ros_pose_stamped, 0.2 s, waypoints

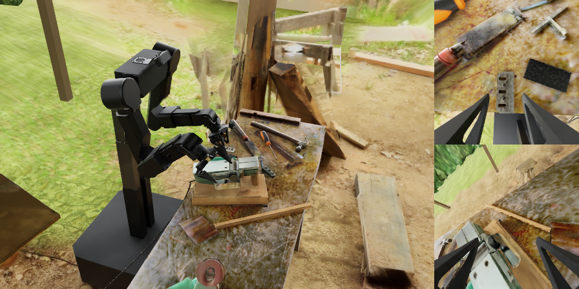R 441 -236 201, 80 -1 -61, -32 -86 -40, 99. L 313 183 28, 51 1 -86, 2 -100 0, 58. Camera 862 -1469 1219, -28 78 -56, 94 34 0
right_pose: {position: {x: 0.4414, y: -0.2361, z: 0.2008}, orientation: {x: -0.863, y: 0.241, z: -0.429, w: 0.114}}
right_gripper: {position: 0.0994}
left_pose: {position: {x: 0.3133, y: 0.1827, z: 0.0284}, orientation: {x: -0.965, y: -0.011, z: -0.262, w: 0.001}}
left_gripper: {position: 0.0577}

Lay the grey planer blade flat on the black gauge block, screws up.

left_pose: {position: {x: 0.3182, y: 0.1837, z: 0.0174}, orientation: {x: -0.966, y: -0.008, z: -0.257, w: 0.001}}
left_gripper: {position: 0.0566}
